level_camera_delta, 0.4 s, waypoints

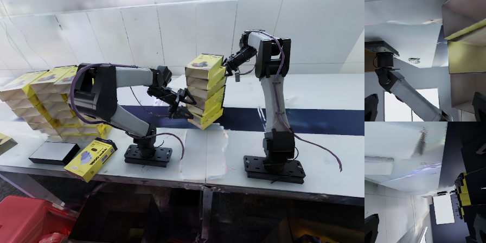R 177 383 842, -78 61 12, -24 -11 -97, 90. L 12 411 558, 83 55 -12, 18 -5 98, 90. Camera 572, -5 65 76, 100 8 0

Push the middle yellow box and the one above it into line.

R501499500500502499500 L501500501501499500500
